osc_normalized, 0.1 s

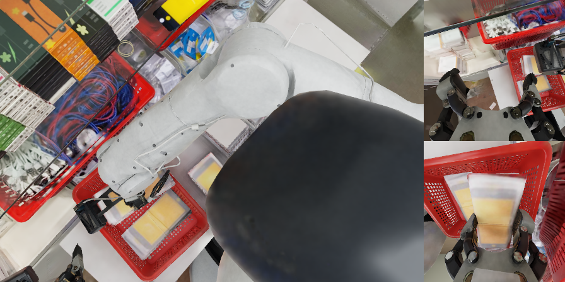R 360 133 108, 4 24 -97, 98 -20 -1, 79. L 359 334 224, 79 -25 -56, -29 -96 1, 120. Camera 169 49 1100, 13 -14 -98, -74 -67 0

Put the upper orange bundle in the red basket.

[0.038, 0.028, -0.063, -0.006, -0.017, 0.080, 0.36, 0.000, 0.000, 0.000, 0.000, 0.000, 0.000, -1.00]
